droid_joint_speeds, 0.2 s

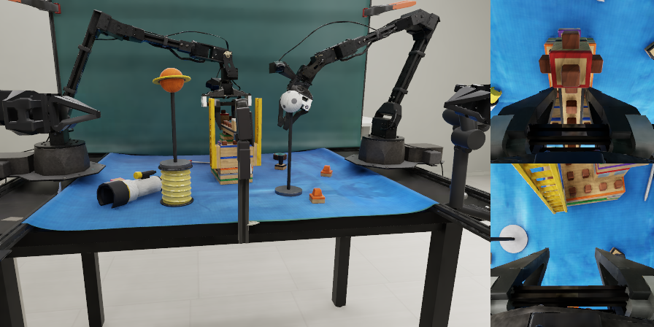R joints 0 -21 45 0 38 -1, 3 -151 164, 0 49 -87, 100 0 0, 55. L joints 10 23 -12 -1 78 -87, 80 9 152, -1 -1 -100, 13 -99 1, 31. Camera -979 107 274, 96 -14 -22, -15 -99 0

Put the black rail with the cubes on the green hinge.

[0.00, 0.00, 0.00, 0.00, 0.00, 0.00, 0.01, 0.00, -0.01, 0.01, 0.00, 0.00, 0.00, 0.63]
